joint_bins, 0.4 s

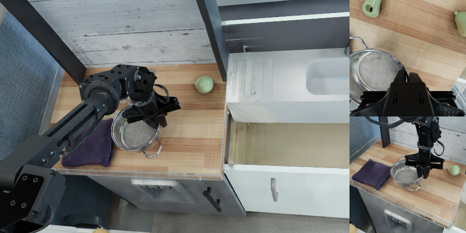R joints -8 7 29 1 53 -27, 278 -36 61, -1 0 -100, 29 -96 -1, 6. Camera -2 -274 686, 40 29 -87, 11 -96 -27

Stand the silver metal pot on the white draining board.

113 130 121 128 134 113 0
